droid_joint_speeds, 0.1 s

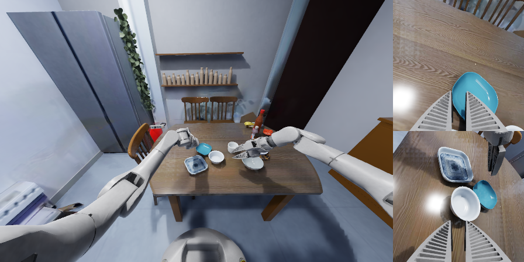R joints -32 -62 -24 -95 -3 8 59, 575 -222 139, 38 53 -76, 84 14 52, 23. L joints 16 12 30 -78 -79 41 49, 728 38 96, 64 -19 -74, 11 -93 34, 23. Base. Camera 51 27 689, 83 0 -56, -1 -100 -2

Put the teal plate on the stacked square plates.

[0.00, 0.00, 0.00, 0.00, 0.00, 0.00, 0.00, 0.80, -0.01, 0.00, 0.03, 0.11, 0.03, -0.07, -0.16, 0.80, 0.000, 0.000, 0.00]
